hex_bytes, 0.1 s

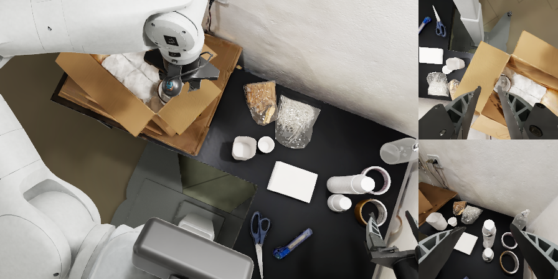R 406 759 -53, 2 59 81, 100 -1 -1, 82. L -58 714 230, -4 99 -14, -97 -1 25, 34. Camera 1102, 0 99 16, 100 0 0

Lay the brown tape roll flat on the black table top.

8008008008008008000007859217FC8098168149A1
